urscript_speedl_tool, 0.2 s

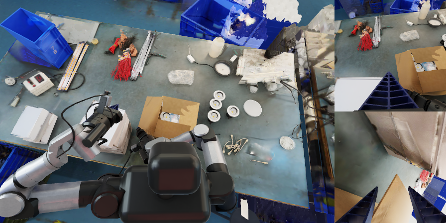R -154 1096 323, -42 71 56, -55 -69 46, 58. L -224 752 348, 21 57 80, 96 5 -28, 0. Camera 1213, 2 92 39, 100 -2 0

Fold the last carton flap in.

speedl(in_tool([-0.001, 0.120, -0.085, 0.28, 0.02, -0.02]), a=5) # right
rq_move(113) # right
speedl(in_tool([0.000, 0.000, 0.000, 0.00, 0.00, 0.00]), a=5) # left
rq_move(255) # left
